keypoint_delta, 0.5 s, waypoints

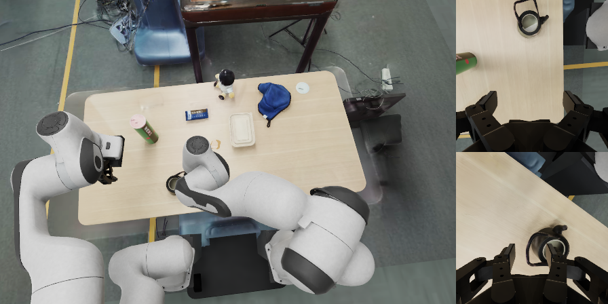R -146 1014 216, -17 98 -9, -77 -19 -61, 42. L -386 823 214, 0 100 -4, 3 -4 -100, 85. Camera 1175, 0 95 31, 100 0 0

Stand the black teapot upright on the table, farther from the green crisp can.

R395546487490499484483495514 L496502503500497497500501497
